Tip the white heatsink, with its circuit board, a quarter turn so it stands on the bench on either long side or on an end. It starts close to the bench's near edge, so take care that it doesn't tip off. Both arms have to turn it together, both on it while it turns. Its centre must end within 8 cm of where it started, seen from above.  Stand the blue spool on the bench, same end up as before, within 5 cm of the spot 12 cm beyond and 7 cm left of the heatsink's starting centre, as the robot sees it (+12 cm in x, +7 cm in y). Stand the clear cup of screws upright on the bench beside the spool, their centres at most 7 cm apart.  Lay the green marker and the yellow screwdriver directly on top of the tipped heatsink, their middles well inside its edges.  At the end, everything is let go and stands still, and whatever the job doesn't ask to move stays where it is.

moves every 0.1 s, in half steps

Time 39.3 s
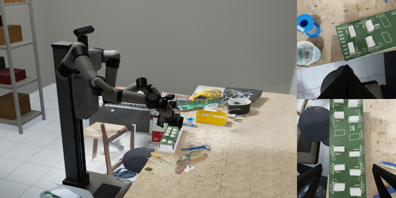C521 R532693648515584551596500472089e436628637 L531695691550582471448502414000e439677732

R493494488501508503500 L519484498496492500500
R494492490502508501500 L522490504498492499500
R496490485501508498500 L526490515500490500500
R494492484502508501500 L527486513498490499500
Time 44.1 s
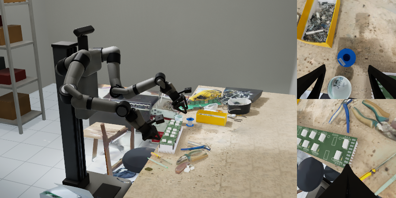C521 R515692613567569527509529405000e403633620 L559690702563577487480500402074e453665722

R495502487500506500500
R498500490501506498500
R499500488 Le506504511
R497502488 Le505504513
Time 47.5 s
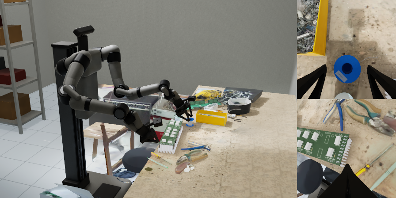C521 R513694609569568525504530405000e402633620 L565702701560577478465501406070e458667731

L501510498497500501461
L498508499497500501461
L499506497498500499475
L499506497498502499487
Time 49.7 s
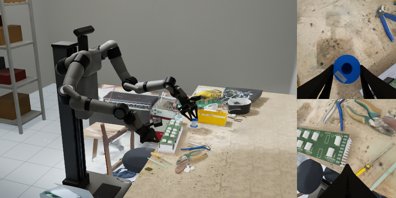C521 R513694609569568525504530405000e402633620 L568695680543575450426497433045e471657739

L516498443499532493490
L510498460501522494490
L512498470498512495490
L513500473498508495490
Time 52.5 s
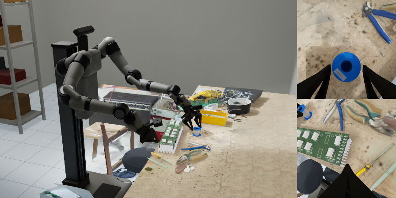C521 R513694609569568525504530405000e402633620 L570704668534573440413499450056e477644734

L503492499
L504492500
L501496498
L502494496
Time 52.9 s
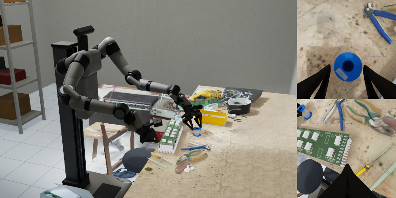C521 R513694609569568525504530405000e402633620 L571703668535572440414499449057e477645734

L501492498
L499490502
L494484508
L489482515
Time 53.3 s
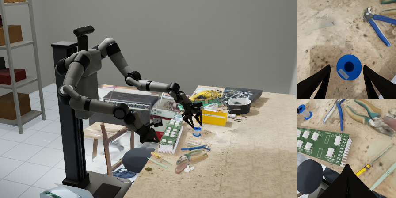C521 R513694609569568525504530405000e402633620 L571699668536572441414501449057e476648736

L479478535500504504500
L472470551500508504500
L469474565501512503500
L467486571501514503500
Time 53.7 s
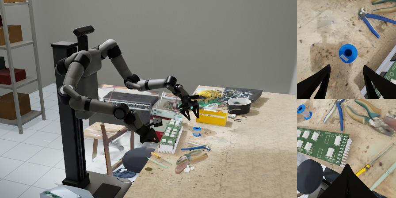C521 R513694609569568525504530405000e402633620 L567692676533572438411501454057e474656746

L468492564501514503500
L466494563501516503523
L463492564501520503523
L465496565501518503513
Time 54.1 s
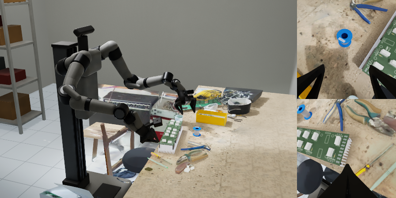C521 R513694609569568525504530405000e402633620 L560688690524572435406500466078e472660763

L466500568502518501500
L464498567500520500500
L472496569500520500500
L483500541502512501500
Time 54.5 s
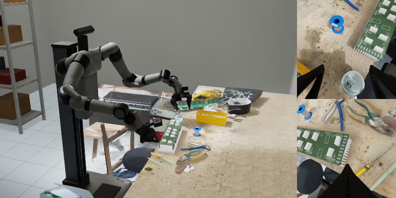C521 R513694609569568525504530405000e402633620 L554687701516572432403500477078e469662775

L483504532499508502500
L479500530497510501500
L482504538500510500500
L486504531500508500500
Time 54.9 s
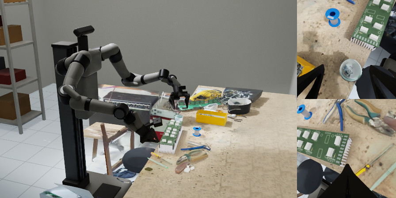C521 R513694609569568525504530405000e402633620 L550688708511572432401500483078e467662781

L486500520499508502500
L490500517
L493500514500504500500
L490502511
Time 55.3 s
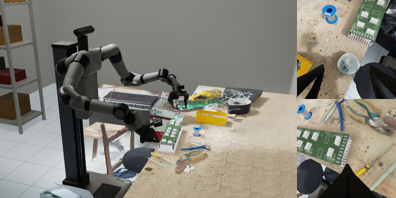C521 R513694609569568525504530405000e402633620 L549688711509573432401499486078e465662784

L492502512
L492502512498504499500
L492502512
L493502510
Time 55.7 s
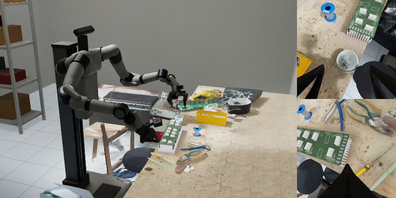C521 R513694609569568525504530405000e402633620 L548689713509572431401500487078e464663786

L496500505
L497496501
L497496501
L497496501
hold
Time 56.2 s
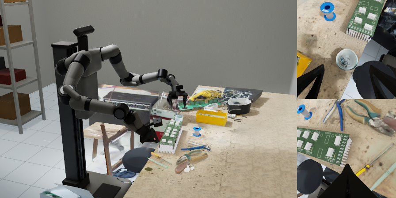C521 R513694609569568525504530405000e402633620 L547689714509572431401500487078e464663786

hold
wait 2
L501504494
L501510487
L504526478
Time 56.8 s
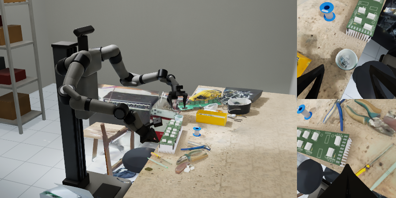C521 R513694609569568525504530405000e402633620 L547689714508572431401500488078e464663786

L504538469
L500526476
L503520484
L507524486
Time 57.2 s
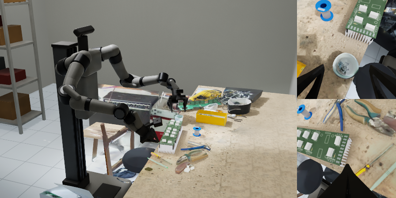C521 R513694609569568525504530405000e402633620 L548695709507572431401499488078e464665783

L503530484
L501524485
L502518490
L501518494
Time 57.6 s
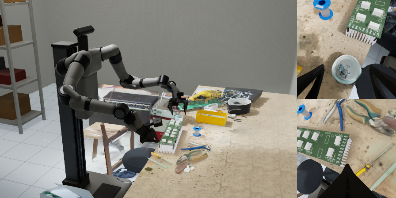C521 R513694609569568525504530405000e402633620 L548698708508571430401499488078e464666781

L500520496
L500520496
L499520493
L499516493
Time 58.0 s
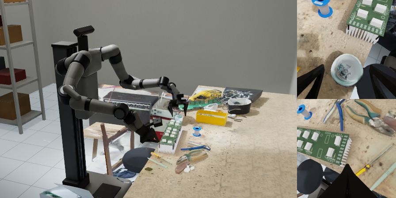C521 R513694609569568525504530405000e402633620 L548701707508571430401499488078e463666780

L498514495
L500512496502500501461
L500508496502500501461
L498506495500502500474
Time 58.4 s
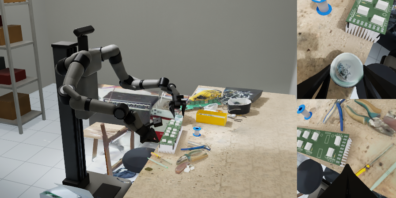C521 R513694609569568525504530405000e402633620 L548703708507572431401498488053e463666780

L500502496500502500487
L500502496500500500487
L500502496500500500487
L499502497
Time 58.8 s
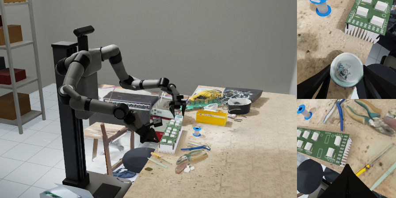C521 R513694609569568525504530405000e402633620 L548703707507571430401499489053e463666780

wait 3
L500494500
L500488500
L505464494
L509442486
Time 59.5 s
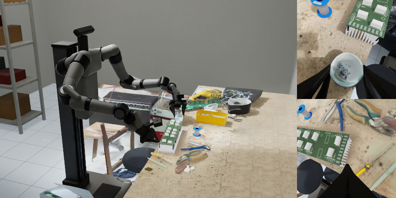C521 R513694609569568525504530405000e402633620 L548701707507572431401498488053e464666780

L519422469501504498490
L527420457
L533438445498504499490
L534458441
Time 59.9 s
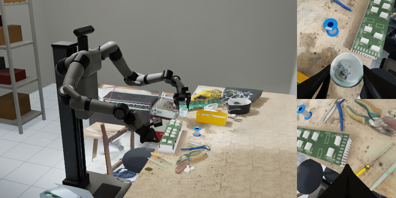C521 R513694609569568525504530405000e402633620 L555687698506572431401499490053e473658773

L526476448
L528494445498506499490
L534508441499506497490
L527512447
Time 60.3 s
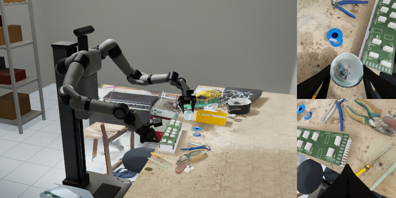C521 R513694609569568525504530405000e402633620 L560689688504573431400498492053e478652763

L519520454
L518528466
L515532474
L513518486
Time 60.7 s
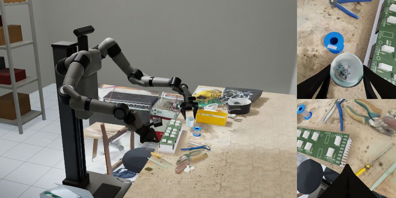C521 R513694609569568525504530405000e402633620 L562696682502573431400498494053e479650755

L512508493
L512506493
L509512495499500497490
L506512496
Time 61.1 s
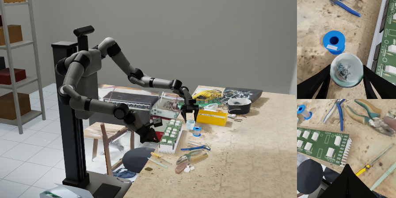C521 R513694609569568525504530405000e402633620 L563699681503573432400498494053e480648752

L508504497
L510500498
L507502499
L506504501
